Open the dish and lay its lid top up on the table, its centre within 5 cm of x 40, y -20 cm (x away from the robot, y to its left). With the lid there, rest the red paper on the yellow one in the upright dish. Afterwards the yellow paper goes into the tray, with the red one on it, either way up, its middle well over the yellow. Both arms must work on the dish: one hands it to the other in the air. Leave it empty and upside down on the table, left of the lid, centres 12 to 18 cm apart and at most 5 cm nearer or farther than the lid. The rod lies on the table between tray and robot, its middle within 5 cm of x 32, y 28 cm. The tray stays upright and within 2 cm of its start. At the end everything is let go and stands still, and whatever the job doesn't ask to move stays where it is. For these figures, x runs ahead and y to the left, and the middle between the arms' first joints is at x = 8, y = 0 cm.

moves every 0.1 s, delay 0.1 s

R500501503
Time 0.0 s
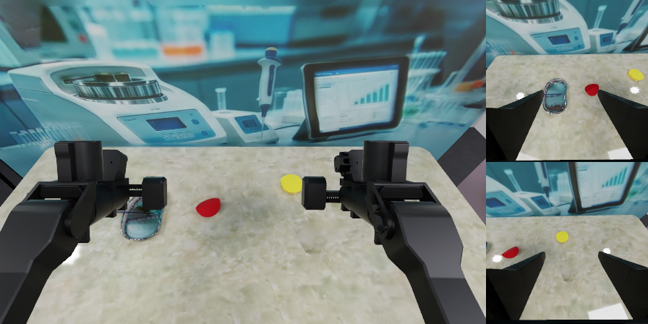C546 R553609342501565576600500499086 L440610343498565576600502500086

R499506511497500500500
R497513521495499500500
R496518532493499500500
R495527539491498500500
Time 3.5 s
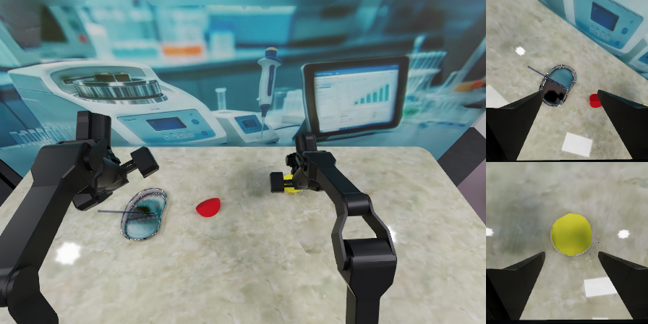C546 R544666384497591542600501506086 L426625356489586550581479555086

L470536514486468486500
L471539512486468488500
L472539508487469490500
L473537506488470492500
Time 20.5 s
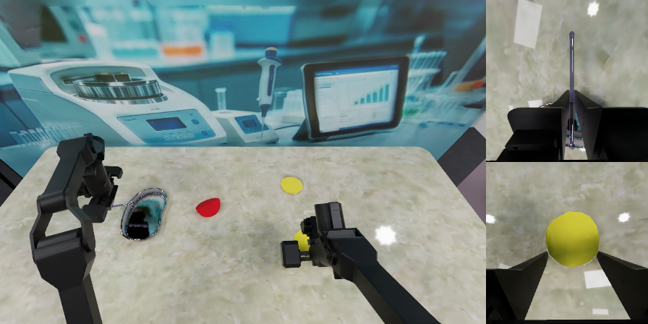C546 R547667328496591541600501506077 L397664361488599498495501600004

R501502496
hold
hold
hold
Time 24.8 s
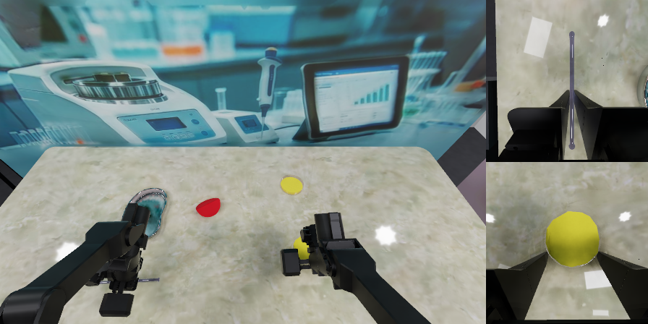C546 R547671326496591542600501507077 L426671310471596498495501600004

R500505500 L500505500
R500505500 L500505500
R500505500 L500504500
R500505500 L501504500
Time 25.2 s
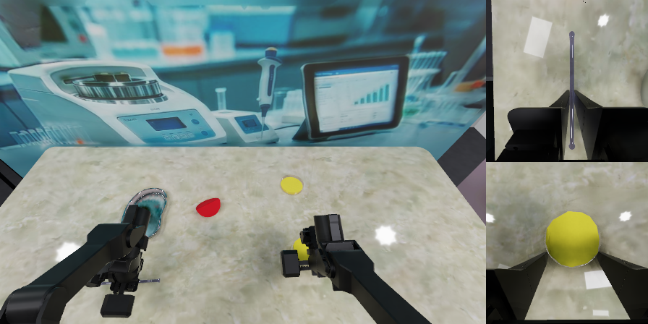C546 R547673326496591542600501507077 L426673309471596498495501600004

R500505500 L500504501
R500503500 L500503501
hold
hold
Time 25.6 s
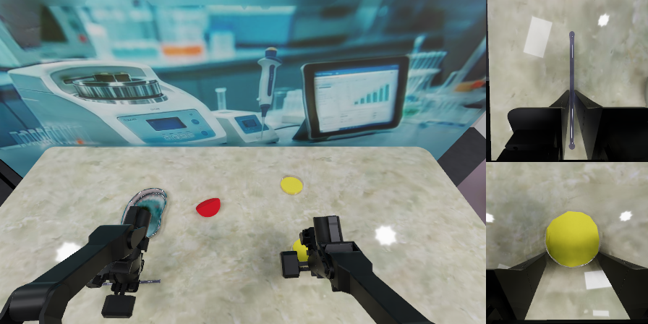C546 R547674326496591542600501507077 L426674310471596498495501600004

hold
hold
R500500500499500500514 L500500500500500501540
R500500500499500500510 L499500500500500501540
R501499501500500500507 L500500500500500500540
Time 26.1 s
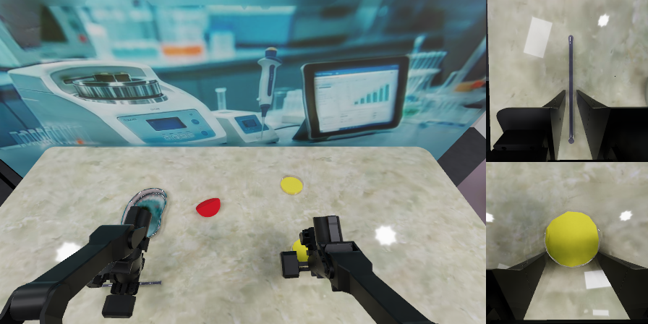C546 R547675325496591541600501507083 L426674310471596498495501600027

L500500500500500500540
R500477496 L500480500500500500532
R500455490 L501460500500500500517
R500465493 L500469499
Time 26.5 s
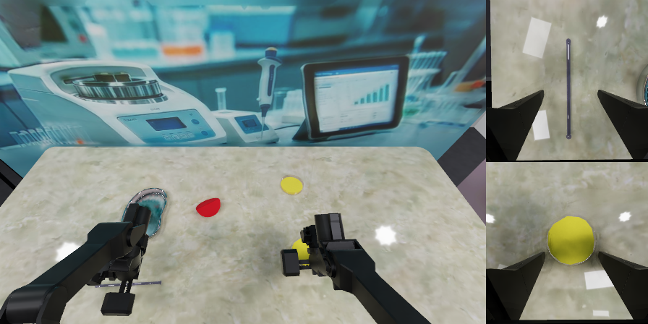C546 R547669325496591542600501506086 L426670310471596499495500600086

R500489497 L500490500
hold
hold
hold
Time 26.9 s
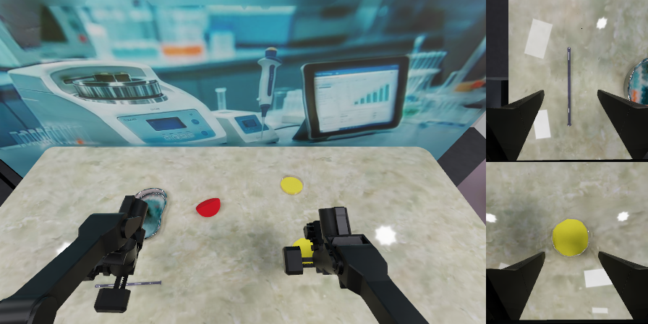C546 R547663323496591541600501506086 L426664310470595498495501600085

R498498504
R492495514502497500500
R481489527504495500500
R470486540505492500500
R459485550506490500500
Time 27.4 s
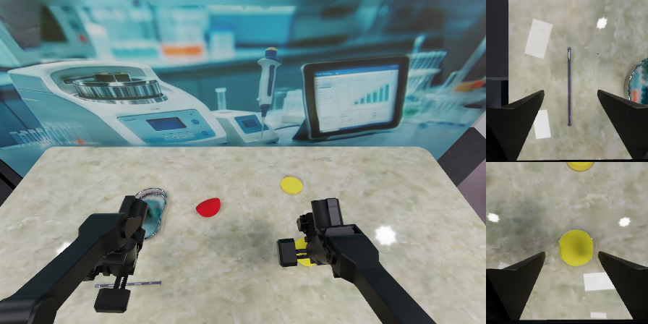C546 R542661331494590544599501512086 L426664310470595498495501600085

R448486555507488501500
R438489557507487502500
R428494555507487502500
R421498549508487503500
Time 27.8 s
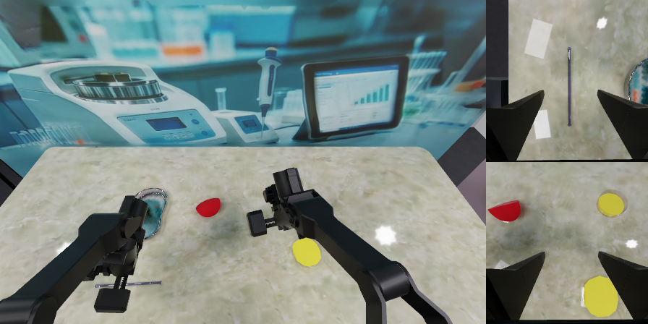C546 R520657353484585550596501529086 L426664310470595498495501600085

R418503541508487503500
R419508531506487503500
R425508523505489503500
R436509515505491503500
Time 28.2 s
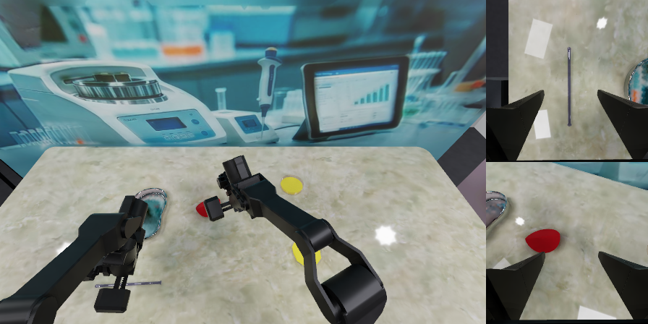C546 R488660368472580553589501546086 L426664310470595498495501600085

R452509509504494502500
R471506504502496501500
R488502502
R498499501
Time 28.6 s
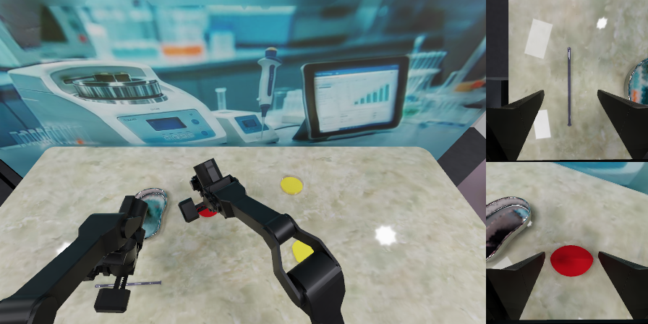C546 R471664371466577554585501553086 L426664310470595498495501600085

hold
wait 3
R500503500
R500506500
R500508500
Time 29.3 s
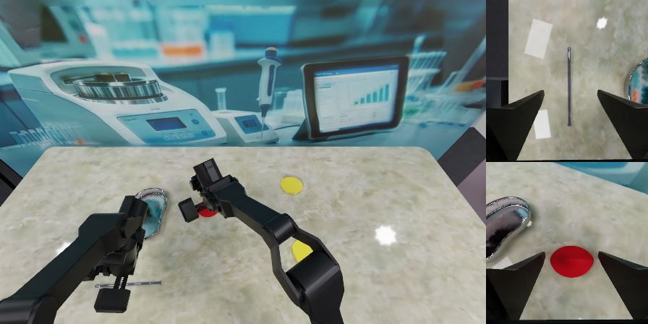C546 R471664371466577554585501553086 L426664310470595498495501600085

R500507501
R500506501
R500504501
R499504500
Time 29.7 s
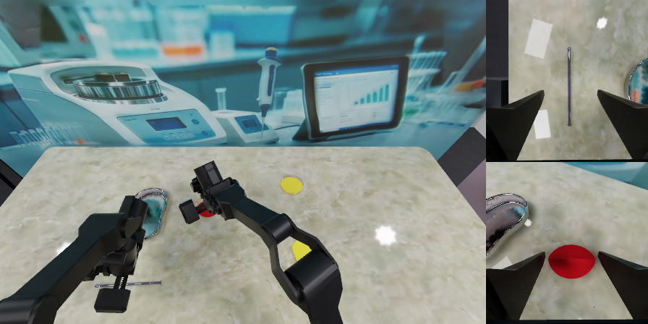C546 R471667371466577554585501553086 L426664310470595498495501600085

R501505500
R500504500
R500505500
R500505501
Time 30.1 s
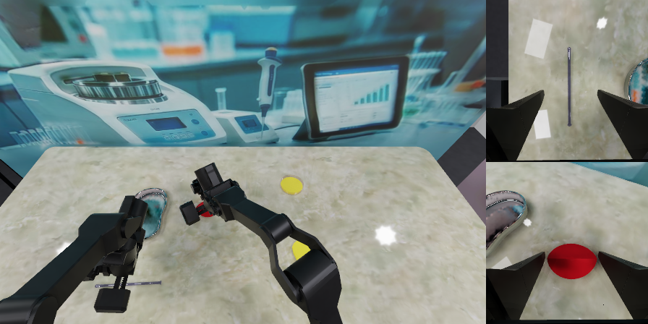C546 R471669371466577554585501553086 L426664310470595498495501600085

R500506501
R500505501
R500504500
R499504500
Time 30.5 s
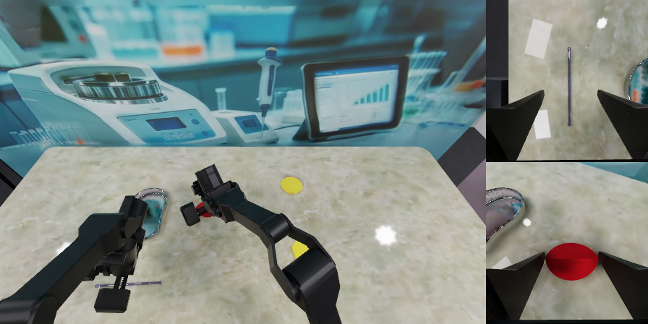C546 R471670371466577554585501553086 L426664310470595498495501600085

R499504500
R500502500
hold
hold
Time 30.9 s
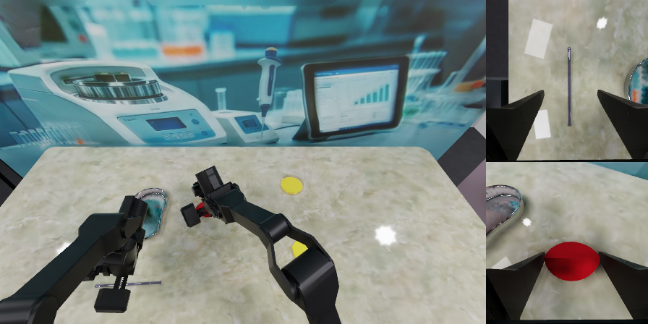C546 R471672371466577554585501553086 L426664310470595498495501600085

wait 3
R499500500501500501495
R500501500500500501495
R500501499500500500495
R500499500500500500495
R500500500500500500495
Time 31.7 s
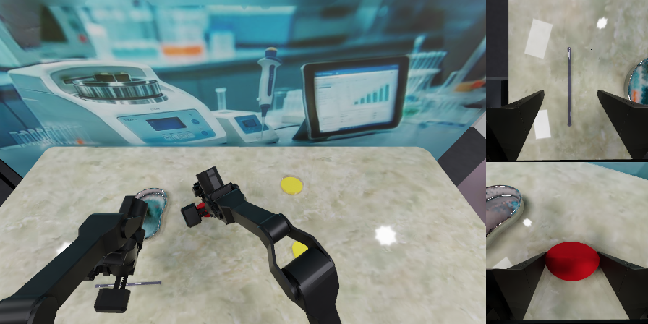C546 R471672371465577554585501553078 L426664310470595498495501600085

R500499500500500500495
R500500500500500500495
R500500500500500500495
R500483500500500500508
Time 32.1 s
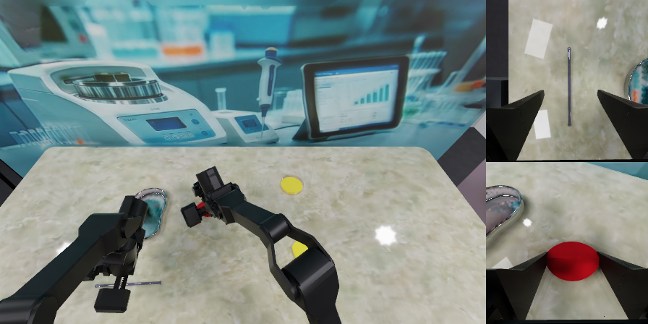C546 R471672371465577554585501553075 L426664310470595498495501600085

R500465499
R500472500
R500490500
R501503499
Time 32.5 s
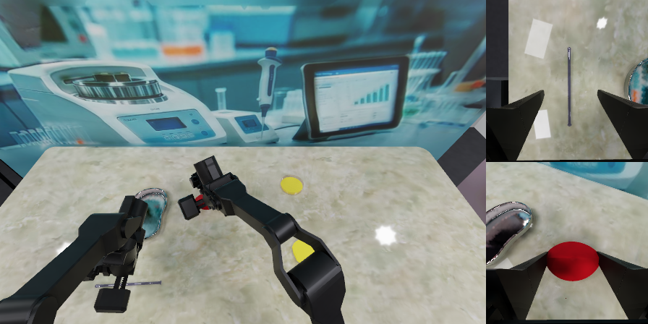C546 R471662372465576554585501553075 L426664310470595498495501600085

hold
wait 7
R509500506500502500500
R534500521500507500500
R567501538500514500500
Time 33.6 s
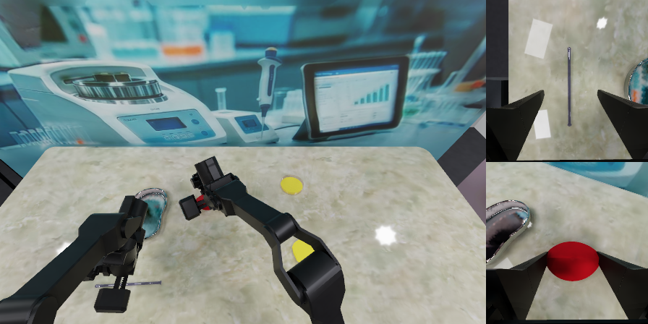C546 R474663373466576555586501551075 L426664310470595498495501600085

R596501548500520500500
R614501546500523500500
R620501537500523500500
R613501525500521500500
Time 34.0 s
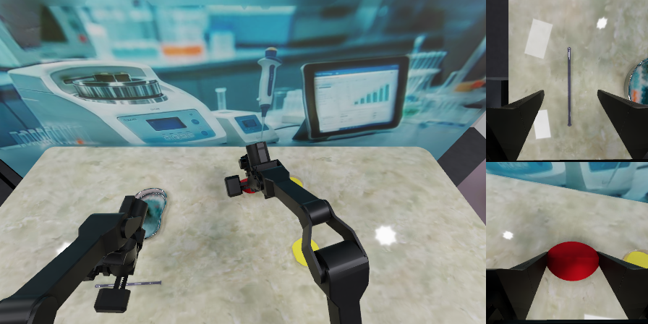C546 R513663390483577562597501526075 L426664310470595498495501600085

R592500514500517500500
R557500506500510500500
R522501502500503500500
R503500501
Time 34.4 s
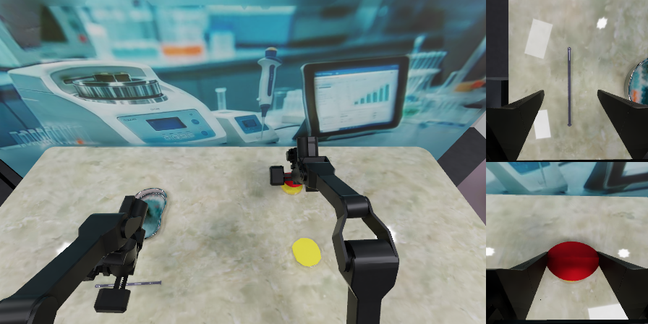C546 R544664396496577564600501505075 L426664310470595498495501600085

R498500500
hold
hold
hold
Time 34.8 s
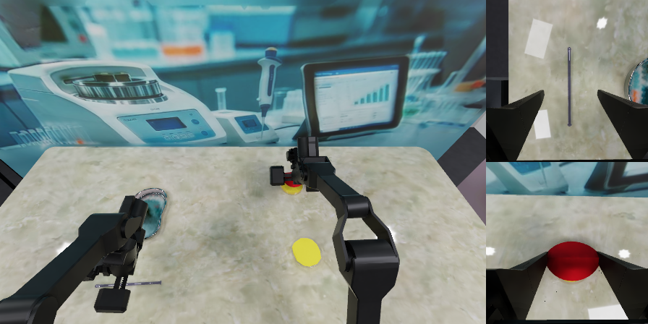C546 R544664396495576564600501506075 L426664310470595498495501600085

R501502500
R499503500
R501506500
R499506500
R499505500
R500505500
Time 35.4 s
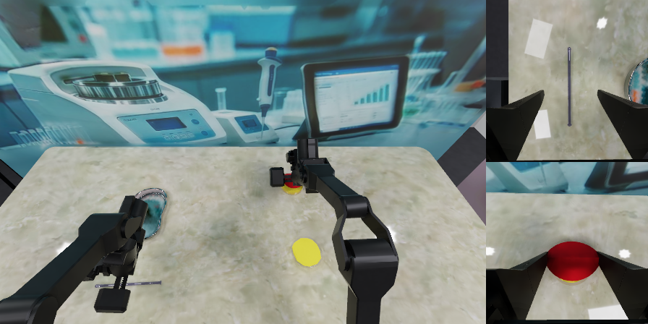C546 R544665396495576564600501506075 L426664310470595498495501600085

R501505500
R500503500
R500503500
R500504500
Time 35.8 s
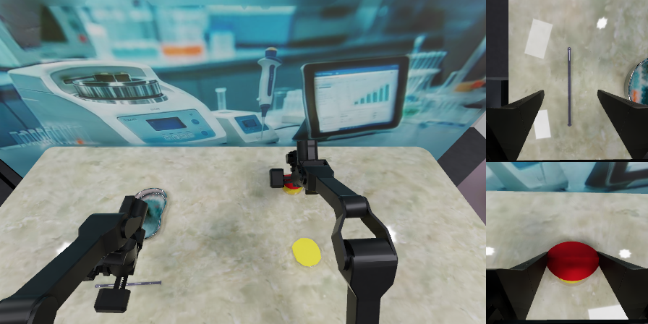C546 R544667396495576564600501506075 L426664310470595498495501600085

R500505500
R499506500
R500505501
R500505500
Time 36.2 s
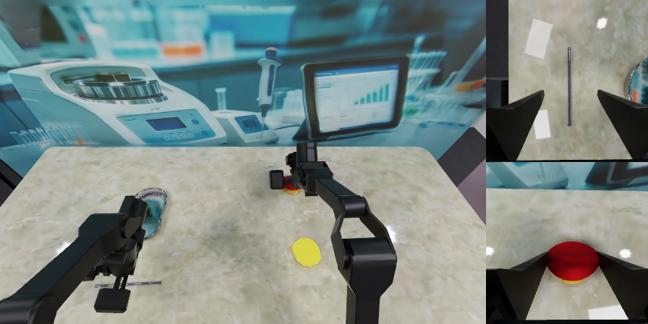C546 R544669396495576564600501506075 L426664310470595498495501600085

R499502500
hold
hold
hold
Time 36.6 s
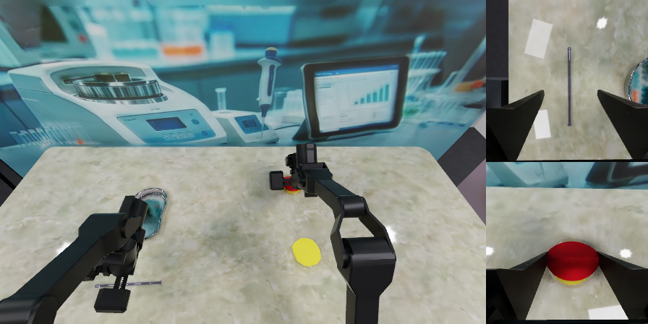C546 R544669396495576564600501506075 L426664310470595498495501600085

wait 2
R500500500500500500514
R500501499499500500511
R501500499499501500507
hold
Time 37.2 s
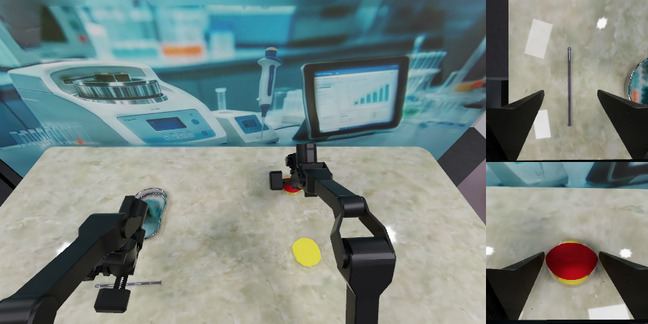C546 R544670396495577564600501506087 L426664310470595498495501600085

R500500497
R500500493
R500500492
R500500495
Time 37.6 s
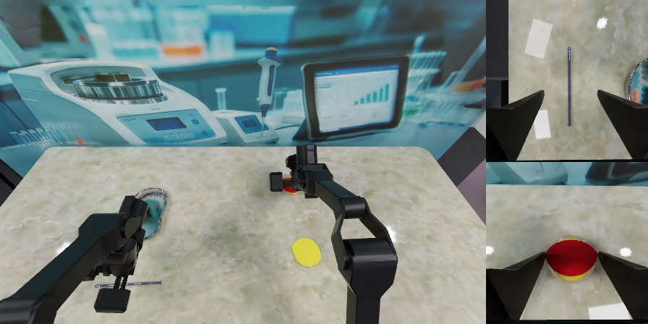C546 R544670394495577563600501506085 L426664310470595498495501600085

R500499496
R499500495
R500500494
R501500495
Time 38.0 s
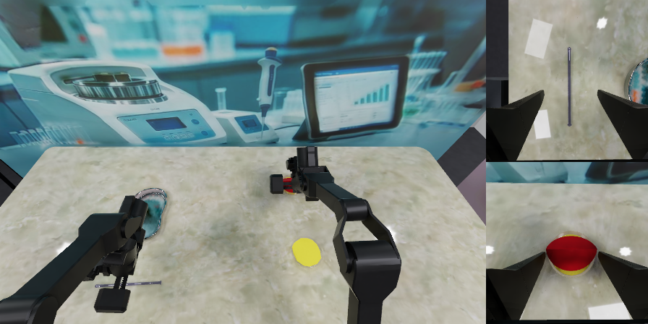C546 R544670392495577564600501506085 L426664310470595498495501600085

R500500496
R500501497
R500503497
R500504497
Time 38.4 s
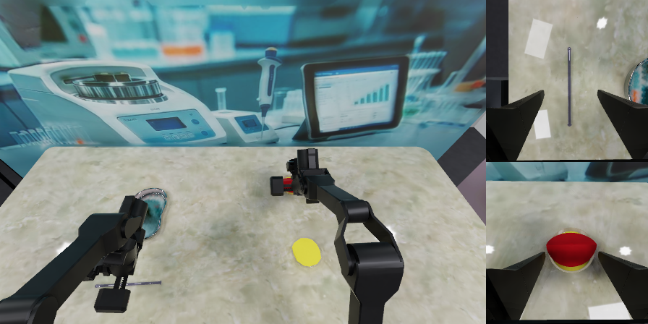C546 R544670390495577564600501506085 L426664310470595498495501600085

R500503498
R500503499
R500503501
R499504501
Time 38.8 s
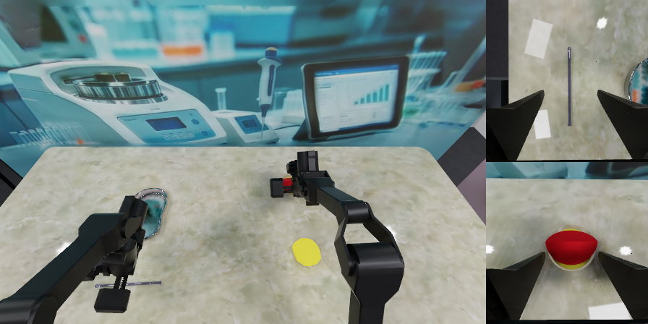C546 R544672390495577564600501506085 L426664310470595498495501600085

R499504501
R500505501
R499503501
R500503500
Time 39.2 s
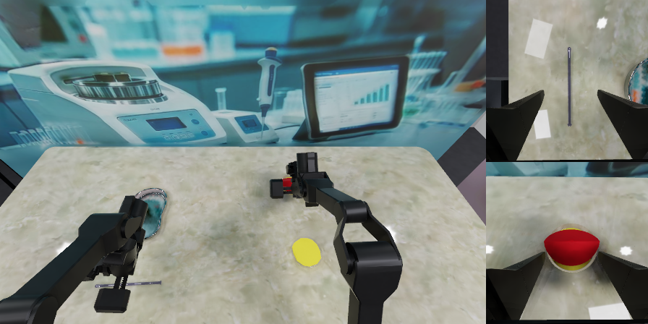C546 R544673390495577564600501506085 L426664310470595498495501600085

hold
hold
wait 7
R500500500500500500495
R500499500500500500495
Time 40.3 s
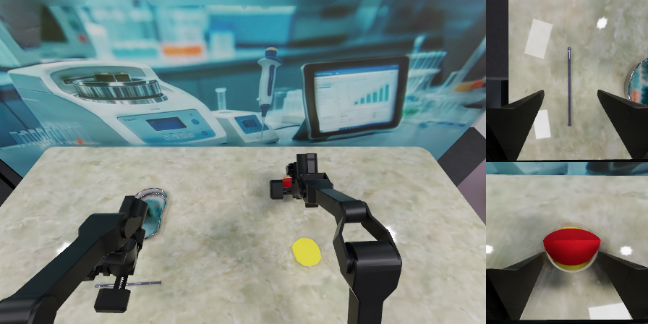C546 R544674390495577564600501506084 L426664310470595498495501600085

R501500500500500500490
R500499501501500500490
R499500500500500500495
R499500500500500500490
